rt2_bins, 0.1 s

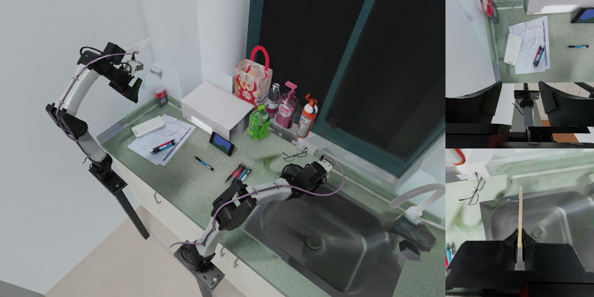R 522 -485 331, 80 -14 -59, -15 -99 3, 7. L 275 357 507, 50 2 -87, 0 -100 -3, 87. Camera -149 -566 1312, 46 40 -79, 65 -76 0

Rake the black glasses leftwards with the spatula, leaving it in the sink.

0 121 122 121 132 135 116 254 128 128 128 128 128 128 0
